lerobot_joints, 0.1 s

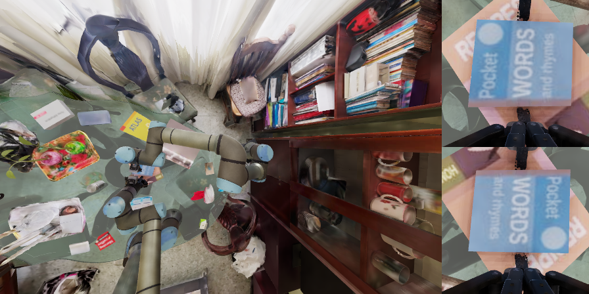R joints 140 -43 64 -112 -80 93, 460 244 46, -11 14 -98, 77 63 1, 0. L joints 72 -95 144 -149 -94 -156, 370 352 42, 11 -13 -98, -77 -64 0, 0. Camera 367 -52 996, -17 -16 -97, -59 -77 23
{"right_j1.pos": 140.2, "right_j2.pos": -42.7, "right_j3.pos": 64.0, "right_j4.pos": -112.0, "right_j5.pos": -80.4, "right_j6.pos": 93.2, "right_grip.pos": 0, "left_j1.pos": 71.7, "left_j2.pos": -95.2, "left_j3.pos": 144.4, "left_j4.pos": -148.6, "left_j5.pos": -93.9, "left_j6.pos": -156.0, "left_grip.pos": 0}

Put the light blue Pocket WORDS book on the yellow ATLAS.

{"right_j1.pos": 140.5, "right_j2.pos": -42.3, "right_j3.pos": 63.6, "right_j4.pos": -111.9, "right_j5.pos": -80.5, "right_j6.pos": 93.4, "right_grip.pos": 0, "left_j1.pos": 71.4, "left_j2.pos": -94.9, "left_j3.pos": 144.1, "left_j4.pos": -148.7, "left_j5.pos": -93.8, "left_j6.pos": -156.2, "left_grip.pos": 0}
